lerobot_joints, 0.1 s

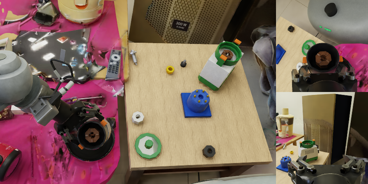R joints -94 69 103 116 26 -29 -76, 304 -467 261, 90 35 -27, 37 -93 2, 97. L joints 147 8 -99 -115 -6 -30 53, 324 189 117, -4 -58 -81, -56 69 -46, 75. Camera 3 205 869, 50 -16 -85, -9 -99 14
{"right_j1.pos": -93.9, "right_j2.pos": 69.5, "right_j3.pos": 102.7, "right_j4.pos": 116.1, "right_j5.pos": 26.4, "right_j6.pos": -28.8, "right_j7.pos": -75.6, "right_grip.pos": 100, "left_j1.pos": 147.0, "left_j2.pos": 8.0, "left_j3.pos": -99.3, "left_j4.pos": -114.9, "left_j5.pos": -6.0, "left_j6.pos": -30.4, "left_j7.pos": 53.3, "left_grip.pos": 78}

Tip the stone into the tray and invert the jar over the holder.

{"right_j1.pos": -93.9, "right_j2.pos": 69.5, "right_j3.pos": 102.7, "right_j4.pos": 116.1, "right_j5.pos": 26.4, "right_j6.pos": -28.8, "right_j7.pos": -75.6, "right_grip.pos": 100, "left_j1.pos": 146.1, "left_j2.pos": 13.9, "left_j3.pos": -99.9, "left_j4.pos": -114.0, "left_j5.pos": -12.0, "left_j6.pos": -23.8, "left_j7.pos": 55.2, "left_grip.pos": 35}
